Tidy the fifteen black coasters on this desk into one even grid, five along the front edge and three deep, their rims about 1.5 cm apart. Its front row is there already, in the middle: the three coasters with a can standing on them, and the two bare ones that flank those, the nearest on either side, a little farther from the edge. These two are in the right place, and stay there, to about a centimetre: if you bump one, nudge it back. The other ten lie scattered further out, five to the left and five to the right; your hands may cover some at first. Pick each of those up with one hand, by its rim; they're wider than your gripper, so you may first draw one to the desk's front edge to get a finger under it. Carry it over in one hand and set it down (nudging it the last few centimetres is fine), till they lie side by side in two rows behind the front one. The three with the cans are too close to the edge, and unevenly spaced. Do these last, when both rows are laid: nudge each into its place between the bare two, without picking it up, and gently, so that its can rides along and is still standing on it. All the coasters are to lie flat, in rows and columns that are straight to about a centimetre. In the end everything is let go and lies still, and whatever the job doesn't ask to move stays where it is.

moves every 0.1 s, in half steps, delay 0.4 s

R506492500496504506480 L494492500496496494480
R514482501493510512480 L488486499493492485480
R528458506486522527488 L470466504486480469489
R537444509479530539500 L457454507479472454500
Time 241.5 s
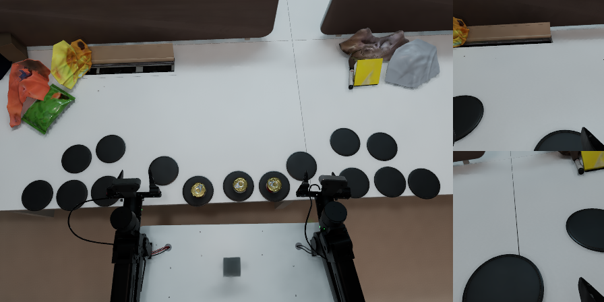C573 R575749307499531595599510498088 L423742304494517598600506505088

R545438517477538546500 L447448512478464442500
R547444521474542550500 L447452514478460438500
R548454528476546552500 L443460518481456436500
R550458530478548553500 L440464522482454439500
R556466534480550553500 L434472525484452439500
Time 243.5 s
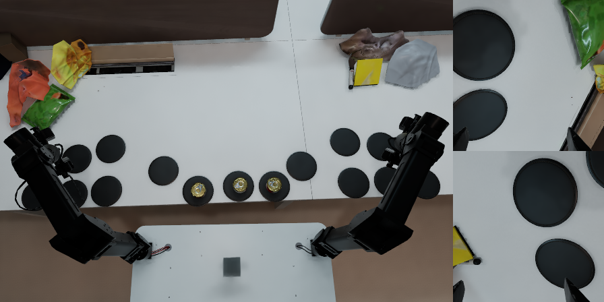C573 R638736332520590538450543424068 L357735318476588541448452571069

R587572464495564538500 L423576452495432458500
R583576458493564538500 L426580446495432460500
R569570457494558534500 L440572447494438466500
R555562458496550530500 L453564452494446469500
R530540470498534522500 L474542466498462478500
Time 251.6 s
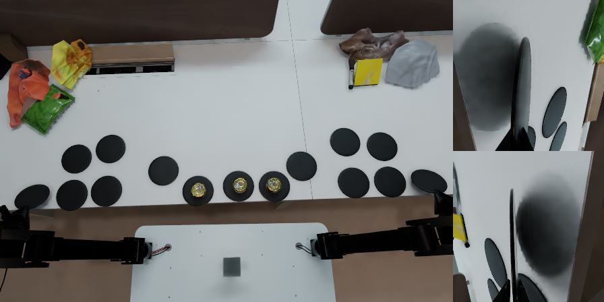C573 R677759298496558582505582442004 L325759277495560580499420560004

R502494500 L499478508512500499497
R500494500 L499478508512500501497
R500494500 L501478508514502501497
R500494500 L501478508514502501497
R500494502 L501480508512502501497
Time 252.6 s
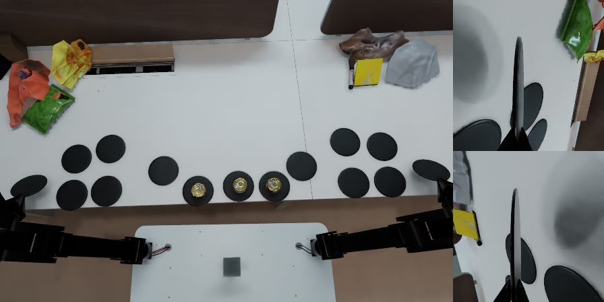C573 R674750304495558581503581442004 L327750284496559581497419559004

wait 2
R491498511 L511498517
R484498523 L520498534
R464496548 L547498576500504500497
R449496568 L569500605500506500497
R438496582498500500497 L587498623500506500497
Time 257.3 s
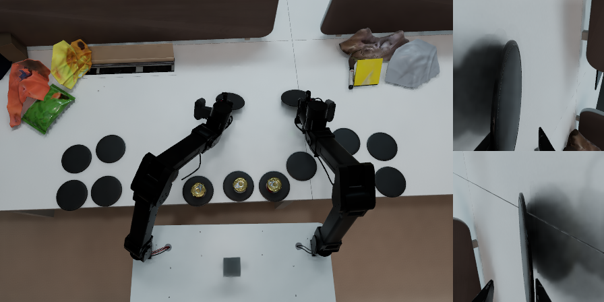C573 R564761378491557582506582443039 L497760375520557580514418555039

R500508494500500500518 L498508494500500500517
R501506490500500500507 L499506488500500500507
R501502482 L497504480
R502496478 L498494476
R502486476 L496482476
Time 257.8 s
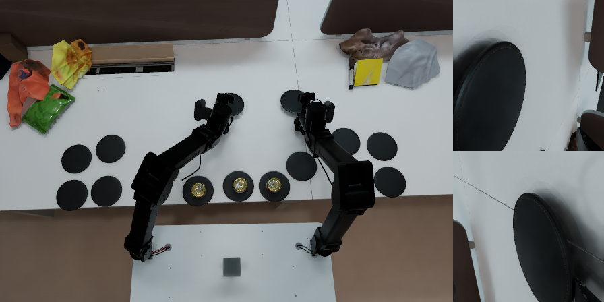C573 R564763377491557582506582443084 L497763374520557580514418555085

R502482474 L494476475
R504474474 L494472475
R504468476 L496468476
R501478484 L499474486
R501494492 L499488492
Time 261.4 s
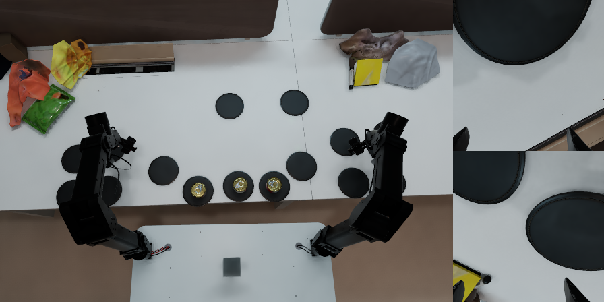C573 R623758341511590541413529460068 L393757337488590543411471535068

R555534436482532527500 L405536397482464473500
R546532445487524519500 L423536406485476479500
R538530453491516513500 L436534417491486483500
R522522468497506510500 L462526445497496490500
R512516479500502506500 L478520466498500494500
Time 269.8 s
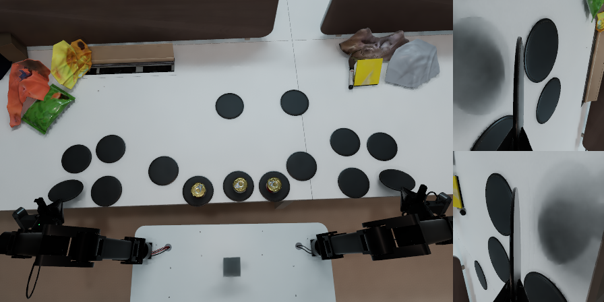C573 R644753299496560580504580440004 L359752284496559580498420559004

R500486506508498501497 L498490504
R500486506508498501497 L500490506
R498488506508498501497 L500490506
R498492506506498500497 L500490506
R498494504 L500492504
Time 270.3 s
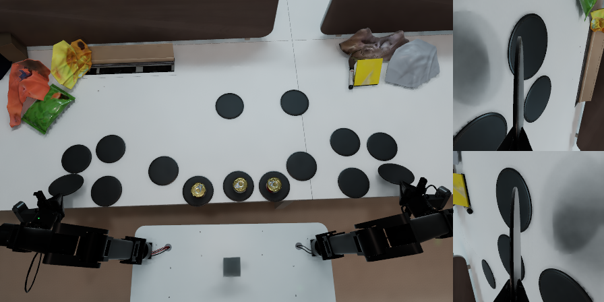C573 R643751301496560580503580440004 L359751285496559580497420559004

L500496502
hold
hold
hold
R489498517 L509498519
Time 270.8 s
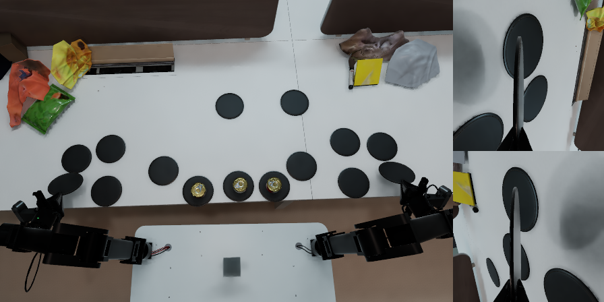C573 R643750302495557582503582443004 L359750286496558582497418558004

R479496535 L517496535
R453496573500498502497 L542496577500504500497
R433498599 L558498609498504498497
R413496618498500502497 L575496630498504498497
R411496620 L579498632498500500497
R405498617498506500497 L587500629498498500497
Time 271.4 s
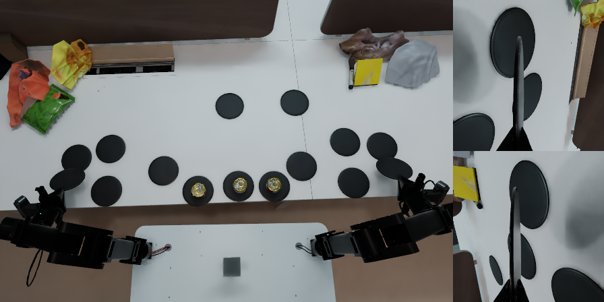C573 R638749308493556582505583444004 L364748293498556583499417556004

R403498613500508500497 L589500625498496500497
R398500607500508500497 L596500619500496500497
R392502604500508500497 L600502616500496502497
R387504598500508500497 L606504610500496502497
R385498596502508498497 L608500608502496502497
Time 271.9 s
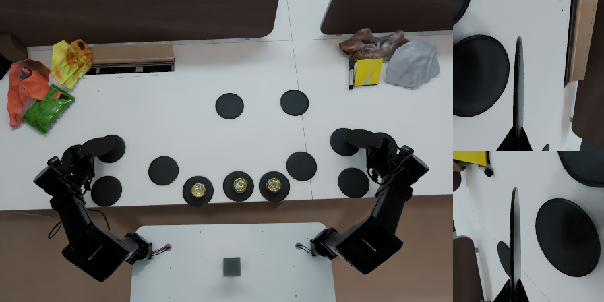C573 R611748337486557581508582443004 L388747325507557582504418557004

R381500588504508498497 L615502601502496502497
R378502581504508498497 L619504595502496502497
R372506575504508498497 L626510585502496502497
R369508571504506498497 L629512580504496502497
R369514559504506500497 L629518570504496502497
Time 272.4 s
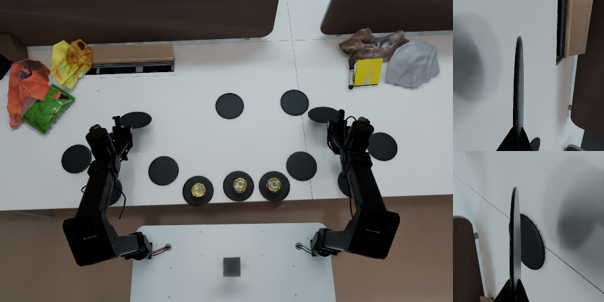C573 R579750358483559579510581442004 L418749350512558581507419558004

R372520551504508500497 L628520563504496502497
R397524541504510500497 L603526548504494504497
R419528532504510498497 L579530538504492504497
R458524523504512498497 L540528525504490504497
R485518517506512498497 L515522517504490502497
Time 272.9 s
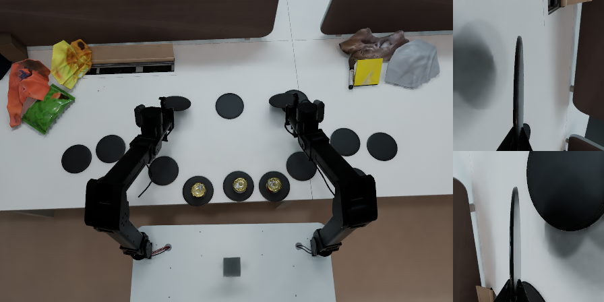C573 R544754372480559578513581442004 L454753367517558579510419557004

R503508512506510498497 L497512512504490502497
R507504511506508498497 L491506511504492502497
R512504507504508498516 L489502507504492504517
R512502505502508498516 L488502505502494504517
R512502505502508498512 L488502505502494504512
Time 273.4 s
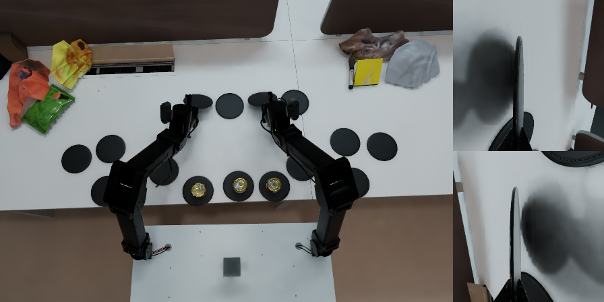C573 R531761376481559579512581443004 L467760372517558580510419557004

R512502505502508498500 L488502505502494504500
R512502505502508498500 L488502505502494504500
R510500503502506498500 L490500505502494504500
R506500502 L494498504
R504502500500502500522 L496500502502498500521
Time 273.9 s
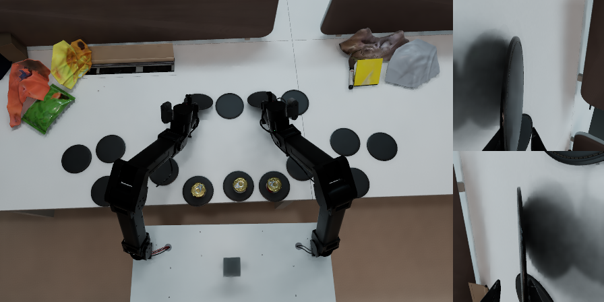C573 R531761376481558579512581443018 L467760372516558580510419557019

R502502500500502500522 L500504500502500500521
R500506500500500500533 L500508500500500500533
R500508500500500500523 L500514498498500500523
R500508498500500500533 L498514496498500500533
R500508498500500500523 L498512496500500500523
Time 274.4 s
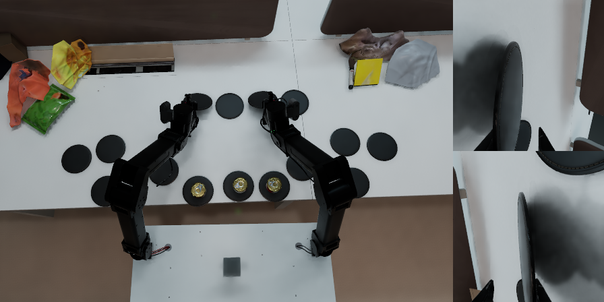C573 R532761376484558580511582443039 L466760373513557581509418556039

R500506494500500500518 L499510492500500500517
R501506490500500500507 L499510488498500500507
R503504482 L497508480
R502496478 L498502474
R502486476 L498490472
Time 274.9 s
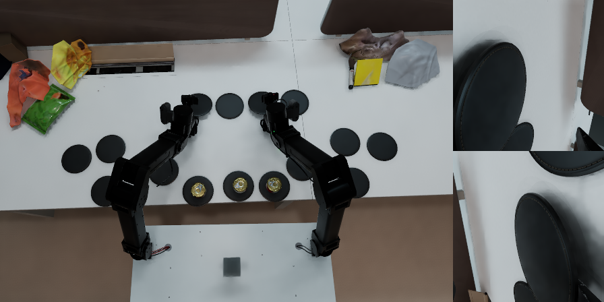C573 R532763376484558580511582443084 L465762372513557581509418556085

R502482474 L498482472
R504476474 L498476472
R504470476 L498472472
R501478484 L499482482
R501494492 L499496490
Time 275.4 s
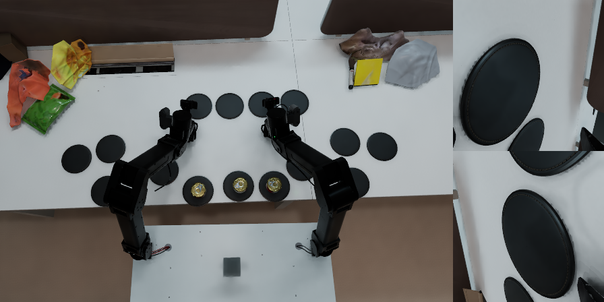C573 R533764371484558580511581443087 L464763367513558580510419557087

R500502494 L501506492
R500500496 L501504492
L501504492
L500502496
hold
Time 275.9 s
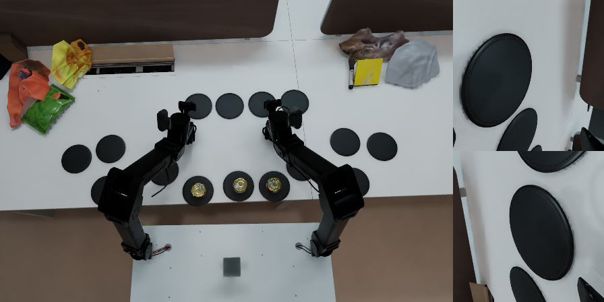C573 R534760368484557581511582444087 L464759365513557581509418556087

hold
hold
hold
hold
R514494495496508506500 L484492495496492496500
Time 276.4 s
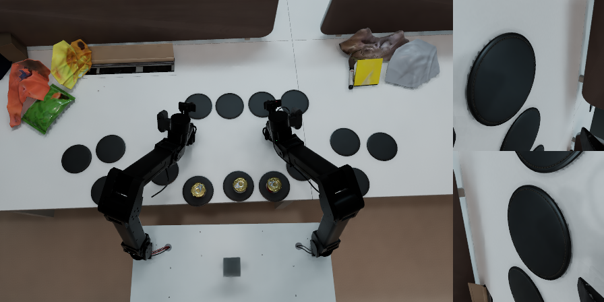C573 R534760368484558580511582443087 L464759364513558581509418557087

R531488492491516509500 L469486490493482489500
R572482481482538521493 L426480475484460477493
R606480470474556530493 L391482460474444468493
R630486455467568538489 L368490444469430462489
R634498446463572541493 L364500434465426457493
R631510437461572543490 L367512422463424453490
R625514431461572543493 L372516416465424451493
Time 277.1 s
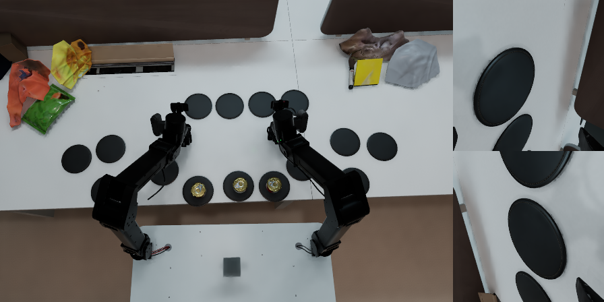C573 R544756364492563577490576436081 L453755360504563577487423563081

R620518425461572545500 L382518411465424451500
R616522418463572545500 L388522408465424451500
R611528412463572545500 L395528402465426451500
R605530409463572545500 L399530396467426452500
R599536405467564542500 L408536393469432456500
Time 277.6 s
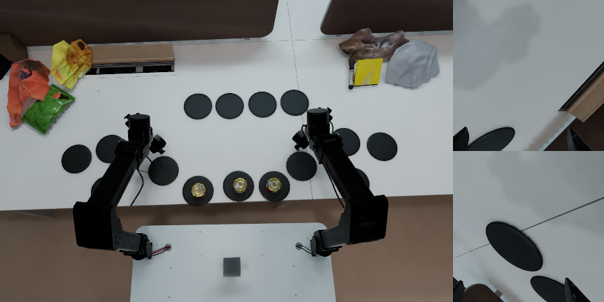C573 R576755351509583555432546442068 L421755343487582555428454552068

R593540403469558538500 L414540391473440458500
R575546411476540528500 L431542405480458468500
R558546422483524519500 L446544414486474477500
R534536446491510511500 L472536442493490485500
R518526467495500508500 L485526463497498492500
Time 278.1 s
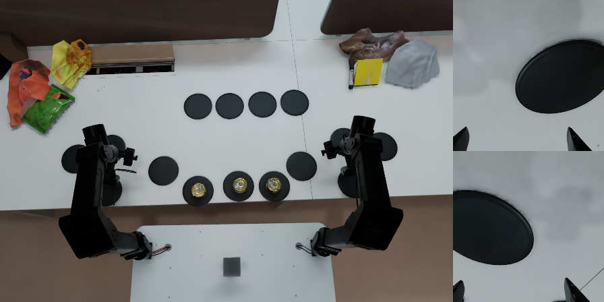C573 R603761330504596528402509483068 L395761320492596527401490508068

R507514486 L497514486
R498506496 L500506498
R496506498 L504504500
R496506496 L504504500
R496506496 L504504500
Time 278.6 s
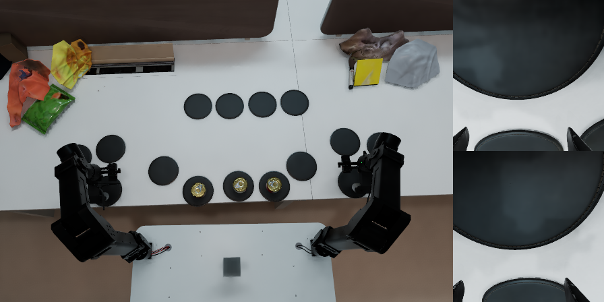C573 R612768319500598521400501495068 L386767306497598520400498495068

R496506496 L506504500
R496504498 L504504498
R496504498 L502502498
hold
hold
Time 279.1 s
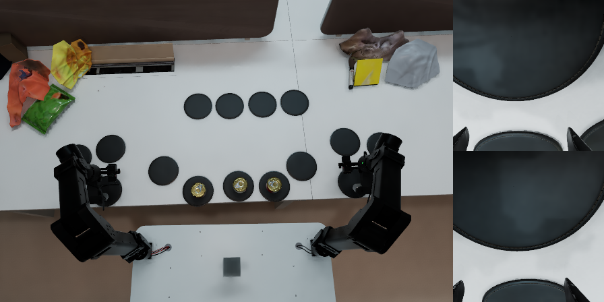C573 R612768319499598521400501494068 L386767307498598521400499495068

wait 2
R500514500 L502516500
R500528500 L502530502
R502530502 L500532502
R504522504 L498522506
R504516506 L498516506
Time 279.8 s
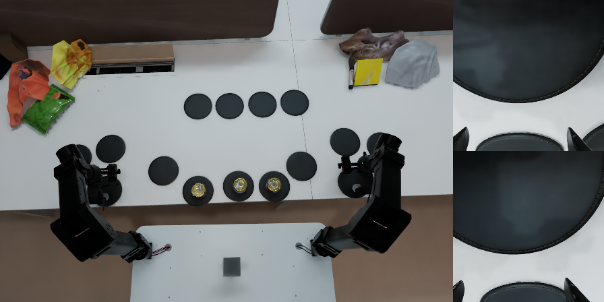C573 R612769318498598520400499494068 L386768306499598520400500495068

R502512504 L498514504
R502506496 L500508494
R503504488 L501504486
R504504468 L502502466
R506504448 L504502446
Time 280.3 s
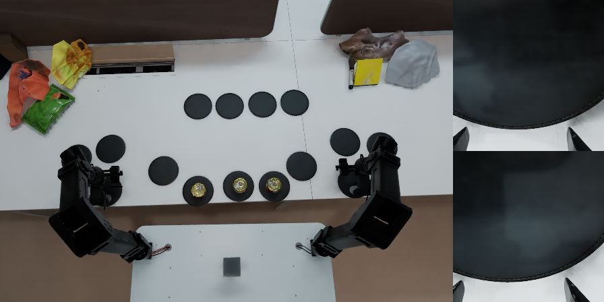C573 R612775318498598520400499494068 L386774306499598520400500495068

R504504448 L504502448
R503504458 L503504460
R502502474 L504502478
R501500482 L503500486
R501494488 L503492492
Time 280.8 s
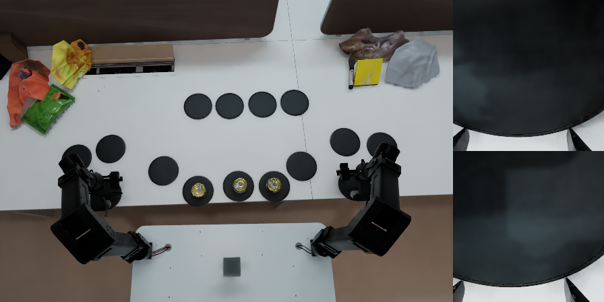C573 R613774313498597523400500494068 L387774299499598522400500495068

R501486492 L500486494
R503476490503494492500 L499476490502508506500
R507468488507486486500 L497468488505514512500
R508472477516466475500 L500472476512534525500
R509480465523448466500 L501482464517550535500
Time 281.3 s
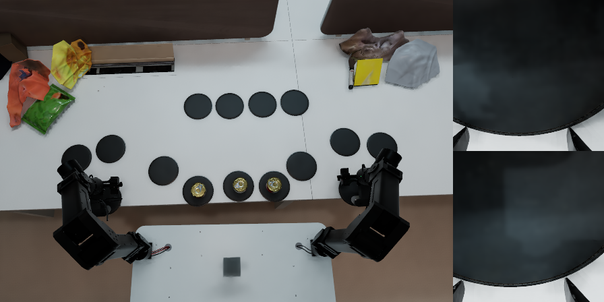C573 R612774309497598521400498494068 L387773297500598521400501496068

R511478459531430456507 L497482456525568548508
R513474461538418449507 L493476457530580554508
R513472459540412445509 L495474458532586558508
R509472459540410443505 L499474458532588560500
R507472458540408443507 L501476458532590562506
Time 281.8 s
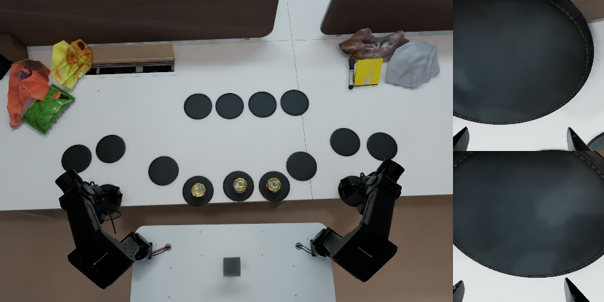C573 R613769302506593535407519468070 L388768289489593534404481522071

R503474458540406441500 L505476456532592562505
R497486458540408443506 L511480459530590560506
R493496459540410445500 L513480463532588560500
R496492474531430454500 L508488475524568550500
R497486484525450462500 L507500484519548540500
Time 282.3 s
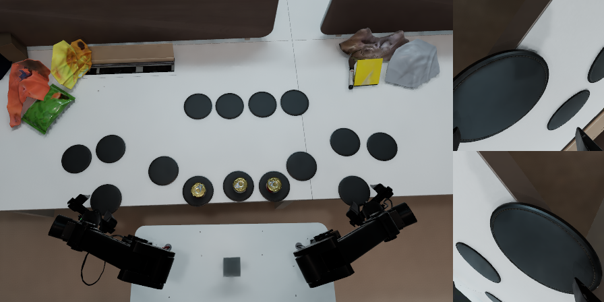C573 R616764290506574567456562436083 L386763277484574566448437558083

R498486496516474477500 L504500496510526523500
R498490502509490491500 L500496500505512512500
R500492504506498496500 L498492504504502506500
R502492504 L500494504
R502492504 L500496504
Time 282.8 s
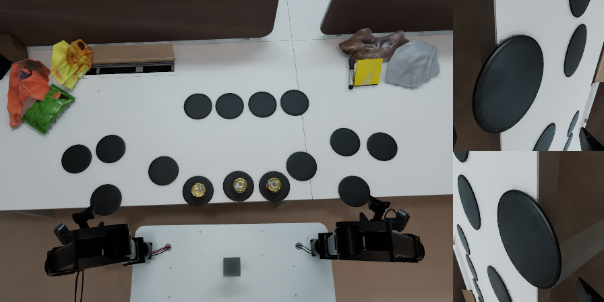C573 R615764283489559580506581441086 L388763270498559581496419559086

R502494504 L500496504
R502496502 L498498502
R502496502
hold
hold
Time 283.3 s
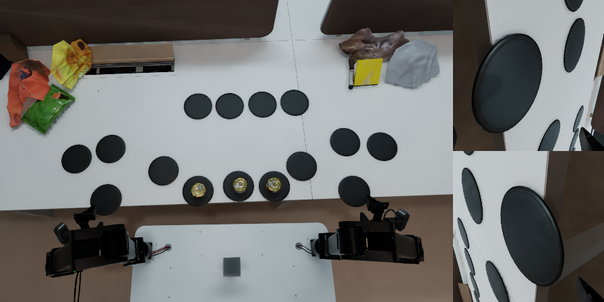C573 R615763283489558581507582443086 L388762270497558581499419558086

hold
hold
R500526494498498500482 L500526496500502500483
R499552488498498500482 L503552492500502498483
R496562494498496498467 L502560498500502502467
R498558504498496496476 L498554506498502504476
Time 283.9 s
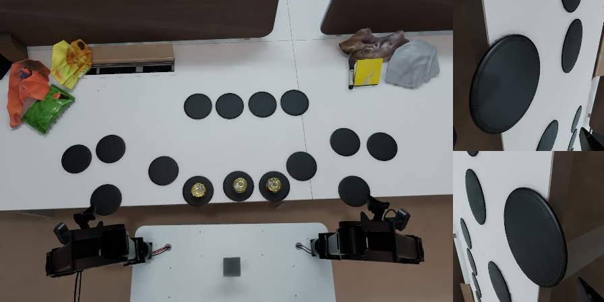C573 R615763283489557581507582444086 L388762270497558582499418558086

R499540518498496496466 L495536520498502504466
R498524530498500498477 L494520530500500502477
R500510524498502498471 L494506526500498502472
R503504514500504500482 L493502514500498502482
R502502506500502502483 L494500506500498500483
